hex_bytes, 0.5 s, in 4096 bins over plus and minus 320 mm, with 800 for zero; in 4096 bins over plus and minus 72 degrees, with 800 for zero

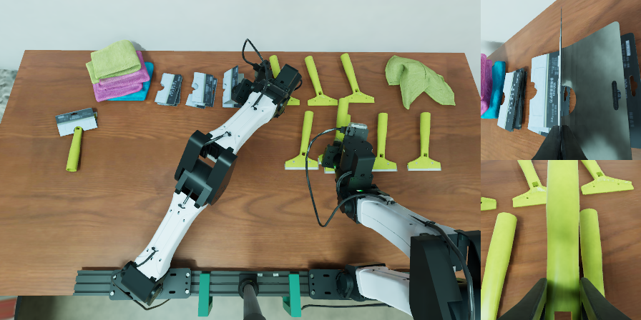R 290 700 308, 16 55 82, 98 -1 -18, 23. L -4 705 480, -55 55 63, 70 71 -1, 1. Camera 794, 1 94 34, 100 -1 0

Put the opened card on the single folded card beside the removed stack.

800800800800800800FFF7FF803800800800800FFF
